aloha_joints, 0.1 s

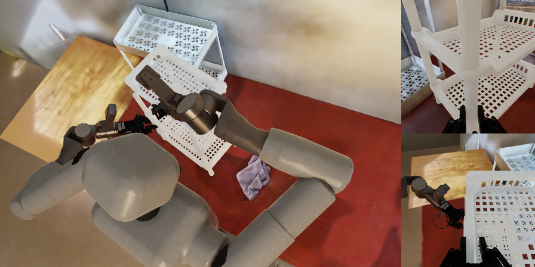R joints 100 16 -77 -112 113 46 -18, 260 215 399, 7 80 -59, 100 -9 0, 20. L joints 62 37 -38 -107 -42 -16 -58, 264 350 131, 70 -67 -26, -69 -72 0, 17. Camera 0 -347 1240, 25 41 -88, 57 -80 -20
[1.088, 0.647, -0.671, -1.865, -0.732, -0.282, -1.006, 0.25, 1.744, 0.282, -1.345, -1.951, 1.975, 0.808, -0.313, 0.28]

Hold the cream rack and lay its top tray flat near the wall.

[1.088, 0.647, -0.671, -1.865, -0.732, -0.282, -1.006, 0.14, 1.721, 0.362, -1.354, -1.937, 1.856, 0.758, -0.188, 0.13]
